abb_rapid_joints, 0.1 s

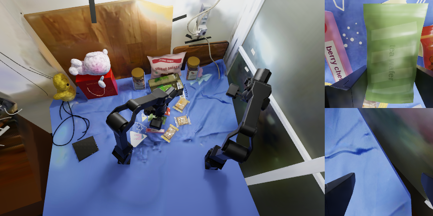R joints -25 79 74 -58 0 0, 293 -371 206, 41 -20 -89, -44 -90 0, 69. L joints -37 99 63 -55 -1 -115, 231 57 47, 0 4 -100, 98 -22 -1, 45. Camera -192 17 963, 47 3 -88, 6 -100 0
T_ROB_R: MoveAbsJ [-25.3,78.5,74.0,-58.5,0.4,0.3], vmax, fine, tool0;
T_ROB_R: g_MoveTo 69.2;
T_ROB_L: MoveAbsJ [-37.4,99.0,62.7,-55.3,-1.5,-114.8], vmax, fine, tool0;
T_ROB_L: g_MoveTo 45.5;

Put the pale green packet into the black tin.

T_ROB_R: g_MoveTo 68.9;
T_ROB_L: MoveAbsJ [-38.3,95.7,67.3,-62.6,-3.2,-110.0], vmax, fine, tool0;
T_ROB_L: g_MoveTo 43.8;
